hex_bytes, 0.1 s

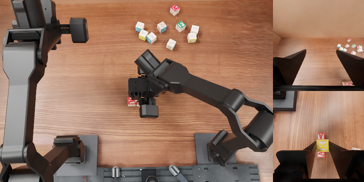R 3 815 247, -44 90 -2, -4 0 100, 30. L -226 579 395, 0 65 76, 100 0 0, 86. Camera 894, -1 95 31, 100 1 0

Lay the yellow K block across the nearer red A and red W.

81B7FE846800800800B29800800800800800800000
